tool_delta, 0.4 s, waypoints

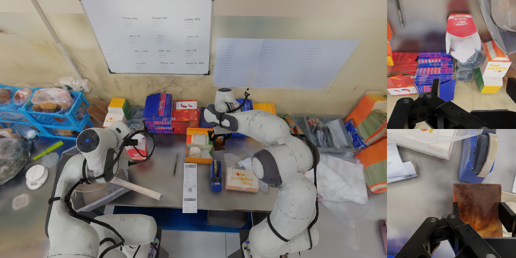R 142 1072 636, -1 94 -34, -99 -7 -16, 55. L -321 833 505, -1 86 51, -100 -3 3, 88. Camera 1230, 0 82 57, 100 1 0

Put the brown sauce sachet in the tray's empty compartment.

R479275511502496510461
